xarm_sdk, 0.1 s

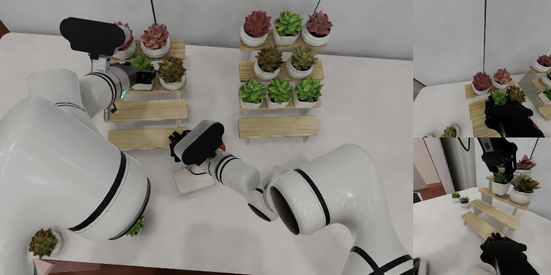R 432 55 56, 55 55 -63, 71 -70 0, 7. L 533 125 202, 63 -14 -76, -21 -98 0, 43. Camera 150 -3 850, 34 -2 -94, -1 -100 2
right.set_servo_cartesian([432.4, 55.1, 56.5, -179.9, -50.8, 45.2])
right.set_gripper_position(90)
left.set_servo_cartesian([533.5, 125.2, 201.9, 179.8, -40.4, -11.9])
left.set_gripper_position(576)

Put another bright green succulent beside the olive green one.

right.set_servo_cartesian([425.9, 50.5, 48.7, -179.8, -49.3, 45.0])
right.set_gripper_position(97)
left.set_servo_cartesian([539.0, 125.4, 193.5, 180.0, -40.2, -11.9])
left.set_gripper_position(0)
